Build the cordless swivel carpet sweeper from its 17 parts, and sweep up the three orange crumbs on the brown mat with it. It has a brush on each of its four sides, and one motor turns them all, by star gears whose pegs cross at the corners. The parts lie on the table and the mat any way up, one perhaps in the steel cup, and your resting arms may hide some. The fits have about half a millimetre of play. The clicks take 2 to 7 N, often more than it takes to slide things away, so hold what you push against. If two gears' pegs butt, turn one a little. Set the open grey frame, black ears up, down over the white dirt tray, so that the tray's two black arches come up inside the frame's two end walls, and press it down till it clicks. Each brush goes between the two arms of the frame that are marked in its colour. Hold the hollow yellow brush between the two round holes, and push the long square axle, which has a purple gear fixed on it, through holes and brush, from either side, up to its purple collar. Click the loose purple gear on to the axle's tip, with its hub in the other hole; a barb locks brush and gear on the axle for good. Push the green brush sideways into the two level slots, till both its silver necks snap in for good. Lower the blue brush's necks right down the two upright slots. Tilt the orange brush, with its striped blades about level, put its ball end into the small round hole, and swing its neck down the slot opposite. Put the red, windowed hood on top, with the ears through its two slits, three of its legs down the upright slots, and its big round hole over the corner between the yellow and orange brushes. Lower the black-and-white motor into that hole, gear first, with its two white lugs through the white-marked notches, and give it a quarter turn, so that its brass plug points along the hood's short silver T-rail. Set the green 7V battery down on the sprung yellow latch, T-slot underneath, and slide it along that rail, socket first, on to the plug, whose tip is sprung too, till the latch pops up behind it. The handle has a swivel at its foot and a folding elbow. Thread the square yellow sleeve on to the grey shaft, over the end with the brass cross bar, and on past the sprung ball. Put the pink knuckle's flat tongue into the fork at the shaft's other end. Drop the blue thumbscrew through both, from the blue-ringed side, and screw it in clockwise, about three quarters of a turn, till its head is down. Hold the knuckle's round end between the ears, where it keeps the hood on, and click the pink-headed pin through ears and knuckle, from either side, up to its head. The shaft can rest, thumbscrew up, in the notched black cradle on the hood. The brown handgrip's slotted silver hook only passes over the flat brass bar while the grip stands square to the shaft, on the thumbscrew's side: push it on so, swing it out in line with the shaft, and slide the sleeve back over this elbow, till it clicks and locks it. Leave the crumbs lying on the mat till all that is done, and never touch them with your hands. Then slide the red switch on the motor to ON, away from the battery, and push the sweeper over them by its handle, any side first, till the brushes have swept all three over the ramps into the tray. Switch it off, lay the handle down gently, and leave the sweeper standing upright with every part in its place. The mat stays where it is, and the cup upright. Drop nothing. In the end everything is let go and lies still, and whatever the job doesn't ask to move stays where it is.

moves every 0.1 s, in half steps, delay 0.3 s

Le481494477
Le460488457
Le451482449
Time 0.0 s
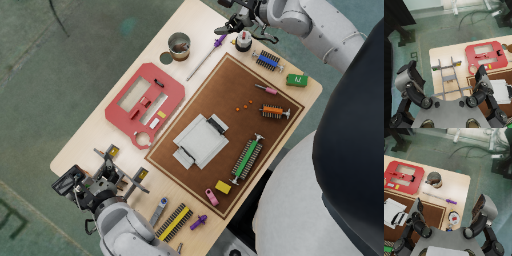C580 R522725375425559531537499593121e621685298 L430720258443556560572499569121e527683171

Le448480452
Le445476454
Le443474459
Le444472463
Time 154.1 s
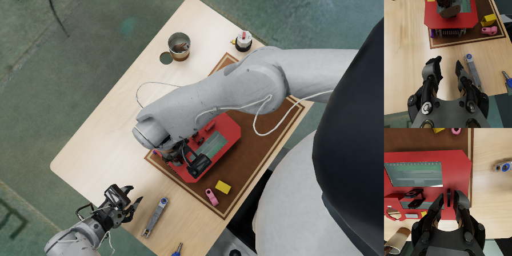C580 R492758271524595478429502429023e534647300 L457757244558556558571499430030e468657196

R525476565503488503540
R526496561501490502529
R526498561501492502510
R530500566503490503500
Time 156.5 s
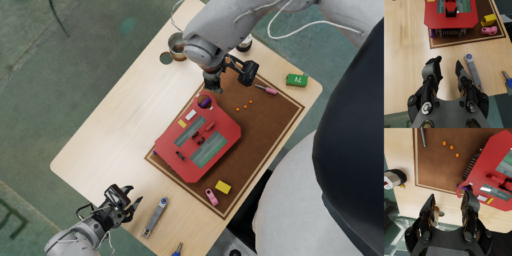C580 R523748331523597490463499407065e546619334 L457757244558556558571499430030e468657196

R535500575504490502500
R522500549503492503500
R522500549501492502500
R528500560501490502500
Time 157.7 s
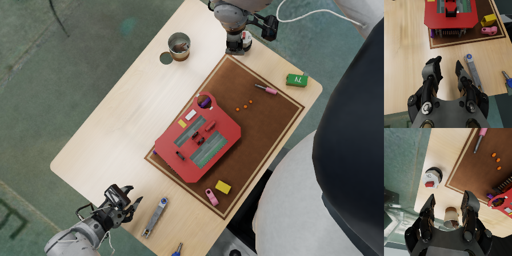C580 R538749362521598496482500402065e553619341 L457757244558556558571499430030e468657196

R513518523
R511514520502496499500
R510510515
R507510512
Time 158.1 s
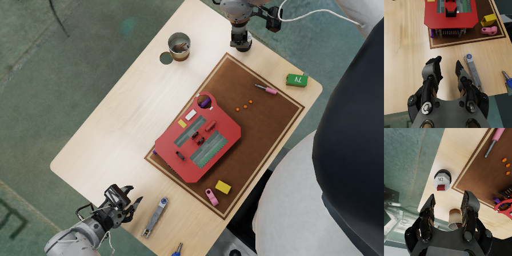C580 R541751368521598497485500401065e555621343 L457757244558556558571499430030e468657196

R507510512501498502500
R509510514
R509508514
R505504509
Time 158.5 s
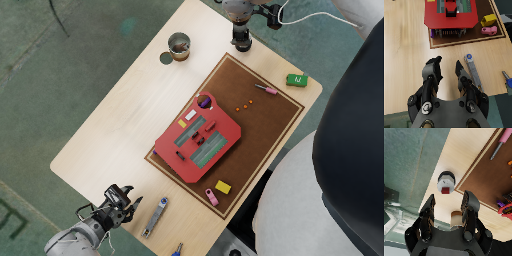C580 R543753371521598498487501401065e556624343 L457757244558556558571499430030e468657196

R504502505
hold
hold
hold
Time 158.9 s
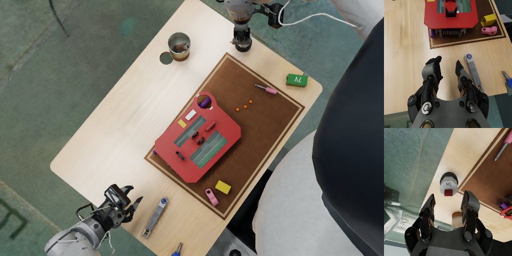C580 R543754372520598498488501401065e556626343 L457757244558556558571499430030e468657196

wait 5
R504514499498498501500
R506526498
R507530497
R502520496497500500500
R497516497
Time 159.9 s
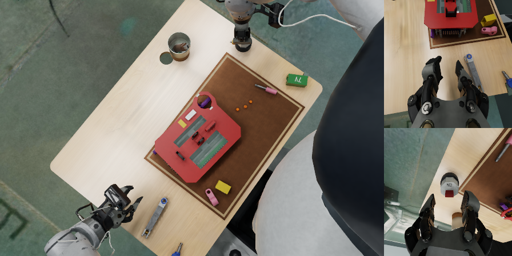C580 R544756373520598498489501401065e557627343 L457757244558556558571499430030e468657196

R499516498
R500516497
R500516497
R500514497
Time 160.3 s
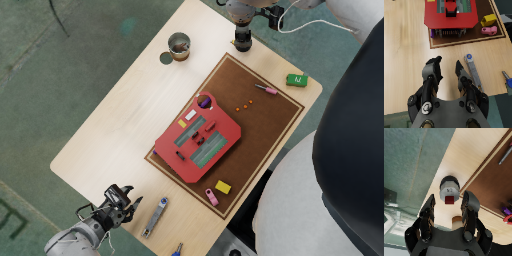C580 R545760373520598497489500401065e557632343 L457757244558556558571499430030e468657196

R499514496
R497510497500500500460
R497504497500500500460
R495500497500500500460
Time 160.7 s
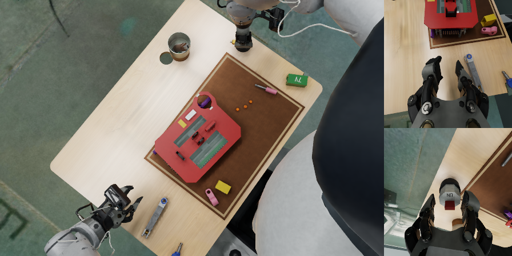C580 R546763373521598497489500401065e558635342 L457757244558556558571499430030e468657196

R495500497498500501460
R495500497500500503460
R496500498501500502460
R496500498
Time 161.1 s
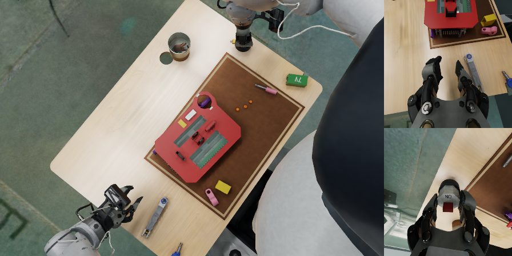C580 R546764372521598497489500401050e558636342 L457757244558556558571499430030e468657196

R496500498
R496500498
R496500498
hold
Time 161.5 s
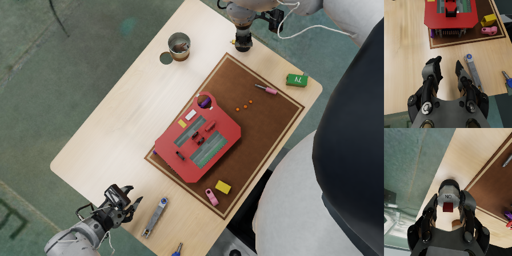C580 R546764372521598497489500401050e558636342 L457757244558556558571499430030e468657196

hold
R497482500498502501490 L522498518500500503520
R497462500 L546498537499500506520
R498452504500504500490 L554486551501498504513
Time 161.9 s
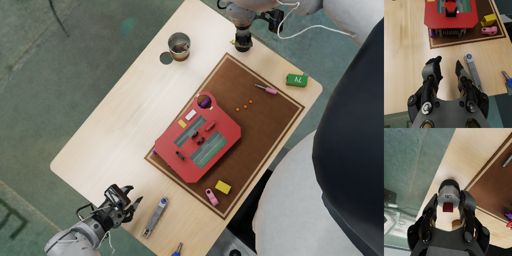C580 R546764372521598498489500401050e558635342 L457757244558556558571499430030e468656196

R497462503502510499490 L554488551501498507500
R496472498502516499490 L556490550501500507500
R496478495500518500490 L556490550502500506500
R494482492501520502490 L555490548502500506500
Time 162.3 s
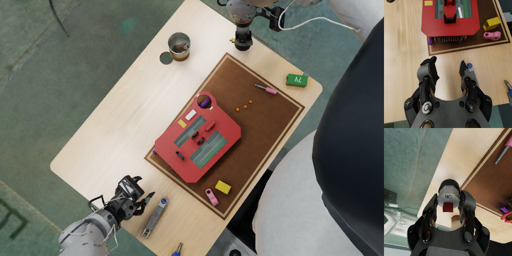C580 R545758371520598496486499401050e557629343 L466758251555560558571502430049e462648196

R494486492501522502490 L558492549499500506500
R492488491500522500490 L555492548499500506500
R491488489500528500490 L553498547502500506500
R489486483500534500490 L553504547502500506500
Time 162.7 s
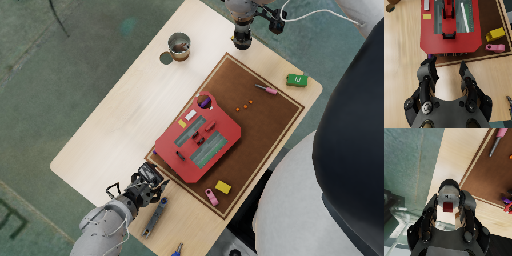C580 R544754370519598494473500404050e558625344 L477757260551563558571506430050e460642198

R488486482500536500490 L544510539e511508535
R486486483500536500490 L535516531e514514533
R486486483498536501490 L522524521
R488486482498536501490 L518526519
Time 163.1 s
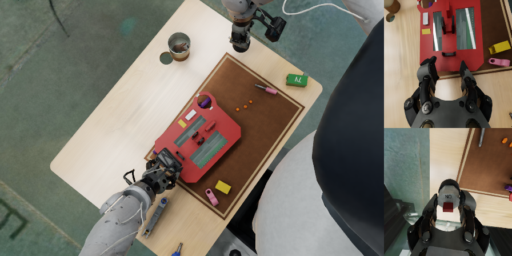C580 R542752366518598491453500412050e559623345 L487757270548565559571510431050e460642202

R489486483500538500490 L512516511
R486484483501538502490 L505506503
R486486483500536503490
R488486482498536501490e507486505
